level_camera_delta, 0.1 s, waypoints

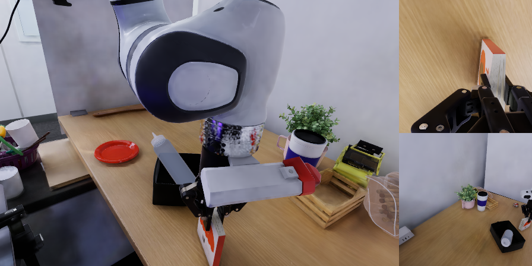R 56 318 271, 0 100 0, -97 0 -25, 20. Camera 399, 4 45 89, 100 -9 0

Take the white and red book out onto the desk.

R501501501500500499480
